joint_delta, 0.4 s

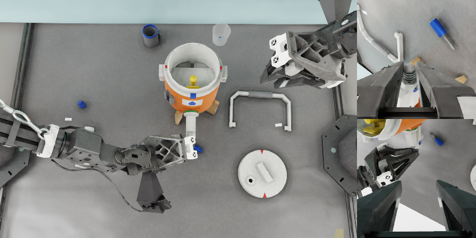R joints -23 -29 30 17 61 58, 88 -176 277, -5 56 -83, 0 -83 -56, 33. L joints -9 14 26 75 24 12, 2 -31 86, 28 -68 -68, 4 72 -70, 11. Camera -145 -12 810, 28 1 -96, 2 -100 0

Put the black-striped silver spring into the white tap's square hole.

R500500500500500500501 L501499499482502518515
